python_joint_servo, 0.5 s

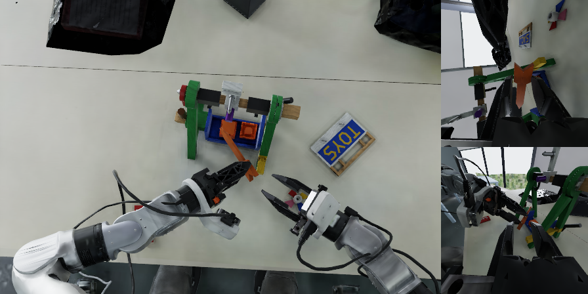R joints -14 -73 33 -27 55 -9 20, 254 -58 136, 48 86 -15, 88 -48 5, 26. L joints -41 59 -59 -32 33 16 -14, 282 -9 107, 58 -74 -33, -21 25 -94, 27. Camera 145 19 834, 24 2 -97, 10 -100 0
right.servo_j([-0.247, -1.274, 0.571, -0.467, 0.956, -0.153, 0.341])
right.gripper.move(0.026)
left.servo_j([-0.720, 1.027, -1.032, -0.565, 0.581, 0.273, -0.239])
left.gripper.move(0.027)

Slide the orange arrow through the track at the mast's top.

right.servo_j([-0.004, -0.899, 0.629, -0.496, 0.862, -0.237, 0.002])
left.servo_j([-0.694, 1.017, -0.993, -0.578, 0.610, 0.284, -0.251])
left.gripper.move(0.000)
